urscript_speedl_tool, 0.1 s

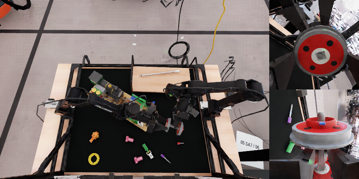R 206 839 174, -26 46 -85, -11 -89 -45, 16. L 152 840 183, 96 4 -29, -17 -73 -66, 68. Camera 1043, -1 91 41, 100 1 0

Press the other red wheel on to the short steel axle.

speedl(in_tool([0.000, 0.000, 0.000, 0.00, 0.00, 0.00]), a=5) # right
rq_move(255) # right
speedl(in_tool([-0.002, 0.008, 0.022, 0.00, 0.00, 0.00]), a=5) # left
rq_move(78) # left
